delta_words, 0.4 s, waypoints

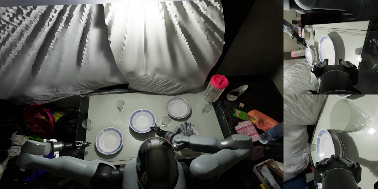R 55 1280 505, -60 57 56, 42 82 -39, 3. L -406 1275 373, 80 54 25, -52 84 -16, 34. Camera 1352, -1 84 54, 100 1 0

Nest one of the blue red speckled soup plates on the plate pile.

R left 1 down 13 away 1 tipaway 0 open 11 L open 1
